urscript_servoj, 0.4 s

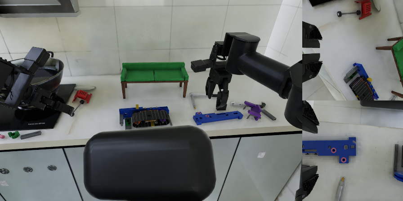R joints -112 -36 107 -56 -16 12 91, 600 -312 90, 1 2 -100, 99 11 1, 66. L joints -129 73 -94 -105 123 74 18, 483 273 174, 55 -31 -77, -50 -87 -1, 11. Camera -67 20 562, 83 -7 -55, -8 -100 0
servoj([-1.9602, -0.6305, 1.8691, -0.9700, -0.2852, 0.2016, 1.5925]) # right
rq_move(52) # right
servoj([-2.2470, 1.2655, -1.6451, -1.8286, 2.1492, 1.2851, 0.3222]) # left
rq_move(221) # left

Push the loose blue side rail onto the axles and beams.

servoj([-1.9420, -0.6470, 1.8834, -0.9751, -0.2694, 0.1778, 1.5701]) # right
rq_move(55) # right
rq_move(219) # left
